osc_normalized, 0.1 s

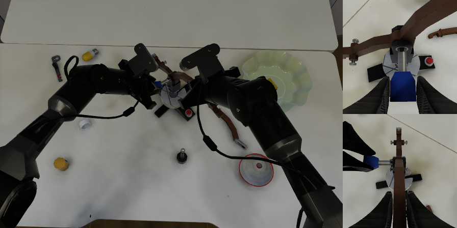R 431 -43 265, 51 40 -76, 62 -79 0, 12. L 464 60 175, 39 -50 -77, -80 -60 -1, 25. Camera 106 -16 863, 38 3 -93, 9 -100 0

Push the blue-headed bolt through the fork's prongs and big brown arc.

[0.000, 0.000, 0.000, 0.000, 0.000, 0.000, 1.00, 0.008, -0.010, -0.002, 0.000, 0.000, 0.000, 0.55]
